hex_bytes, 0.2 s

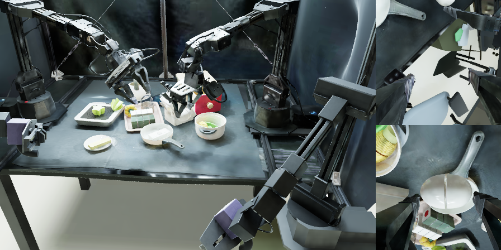R -14 461 865, -13 99 9, -57 0 -83, 57. L -144 391 830, 62 72 -30, 65 -69 -31, 59. Camera 598, 0 51 86, 100 0 0

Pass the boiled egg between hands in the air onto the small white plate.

77E92D7A480A62E7FA1AA800800800800800800000
